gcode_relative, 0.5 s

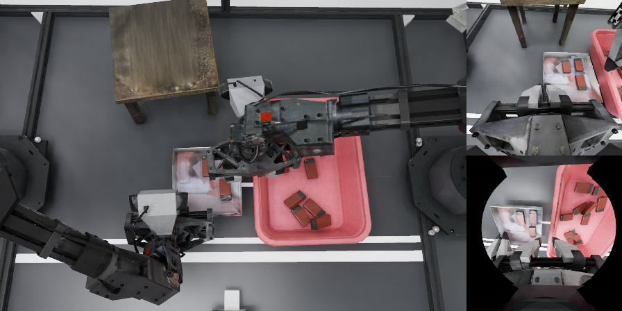R 4 -36 104, -7 -1 -100, 14 -99 0, 27. L -31 110 54, 75 4 -66, 5 -100 0, 2. Camera -172 0 795, 29 -1 -96, 0 -100 1

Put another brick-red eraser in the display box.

T1 G91 G1 X16.3 Y-62.9 Z-2.6 A0.0 B-1.3 C0.2 S35.3
T2 G91 G1 X0.0 Y0.3 Z0.0 A0.0 B0.0 C0.0 S0.0
